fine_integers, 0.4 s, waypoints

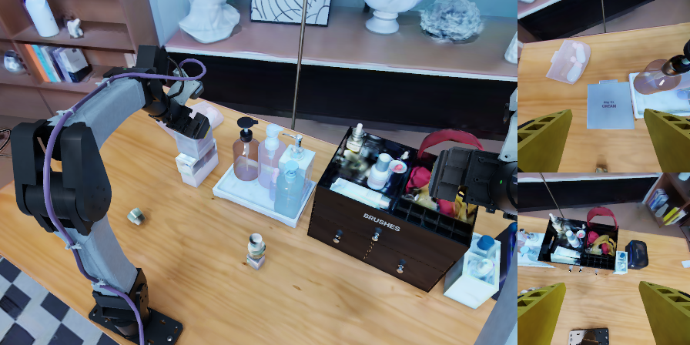R 260 -272 391, 70 -5 -71, 0 -100 7, 93. L 418 329 205, 61 -1 -79, -12 -99 -8, 91. Camera -110 -101 705, 63 27 -72, 40 -92 0
26001,-27221,39094,28459,472,11625,9285,41801,32887,20529,-29289,2201,-10009,9069

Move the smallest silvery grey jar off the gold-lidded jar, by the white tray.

25976,-27211,39075,28471,461,11619,9300,33502,22858,20514,-28657,11234,-8079,5950
